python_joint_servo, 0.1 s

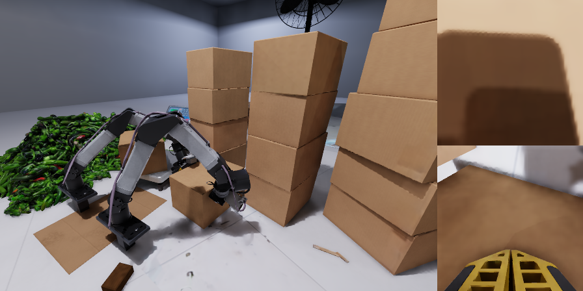R joints -51 120 71 -33 -41 46, 332 -408 118, 58 35 -74, -81 17 -56, 0. L joints -34 140 110 -46 36 58, 375 -181 125, -16 -59 -79, -99 14 9, 94. Camera -238 -755 615, 78 50 -36, 54 -84 0
right.servo_j([-0.884, 2.091, 1.233, -0.576, -0.723, 0.798])
right.gripper.move(0.000)
left.servo_j([-0.589, 2.451, 1.916, -0.800, 0.630, 1.017])
left.gripper.move(0.094)

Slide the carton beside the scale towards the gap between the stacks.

right.servo_j([-0.832, 2.087, 1.233, -0.578, -0.796, 0.896])
left.servo_j([-0.602, 2.543, 2.126, -0.905, 0.753, 1.088])
